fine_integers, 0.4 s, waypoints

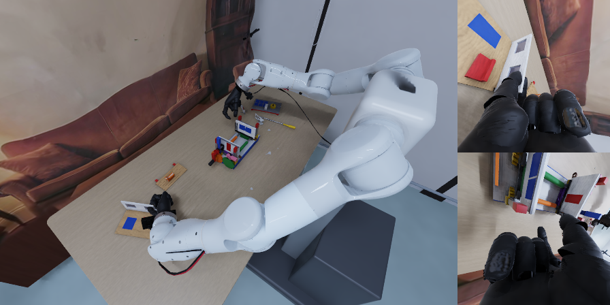R 560 -106 157, -43 74 -52, -75 2 66, 43, tips 1 -124 193, 2 -174 196, -6 -136 119, 4 -135 105, 26 -135 103. L 568 474 53, 63 32 -71, 45 -89 0, 4, tips 26 145 184, 23 161 180, -2 143 106, 14 142 90, 40 133 86. Camera 75 610 843, 39 -54 -75, -81 -59 0
55959,-10586,15694,-15298,21859,15029,4295,80,-12387,19259,225,-17398,19589,-572,-13590,11890,412,-13451,10498,2558,-13538,10294,56800,47396,5251,-26762,-6439,-11043,372,2561,14510,18361,2291,16051,18015,-153,14256,10579,1412,14226,8990,3953,13324,8605

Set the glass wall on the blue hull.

55958,-10594,15678,-15300,21855,15029,4505,109,-12410,19245,240,-17371,19575,-572,-13591,11889,409,-13454,10495,2557,-13539,10294,54304,38775,5996,-23648,-11521,-9836,0,2560,14510,18361,2290,16053,18016,-153,14257,10579,1412,14227,8990,3942,13330,8593
